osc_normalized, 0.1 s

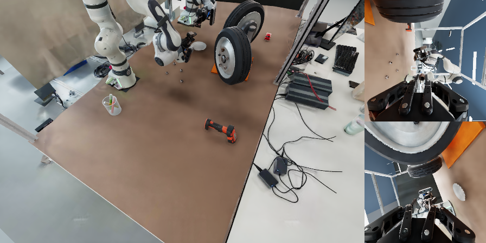R 355 -130 251, 15 99 -2, -33 3 -94, 42. L 285 22 263, 3 -100 1, 0 1 100, 21. Camera 853 -1130 863, -29 48 -83, 87 50 -2

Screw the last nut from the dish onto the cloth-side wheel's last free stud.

[-0.050, 0.064, 0.004, -0.008, -0.054, 0.036, 0.04, 0.000, 0.000, 0.000, 0.000, 0.000, 0.000, 1.00]
